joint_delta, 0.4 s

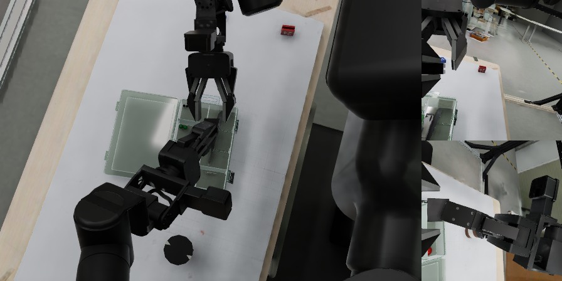R joints -1 -35 30 -103 -6 9 72, 252 -42 177, -27 85 -45, 96 21 -18, 47. L joints -73 40 -121 -90 -29 -37 10, 250 -4 183, -26 -86 -44, -25 50 -83, 14. Camera 176 216 1103, 7 -22 -97, -96 -29 0

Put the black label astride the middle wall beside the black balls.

R513449454493458479531501 L500500500500500500500494
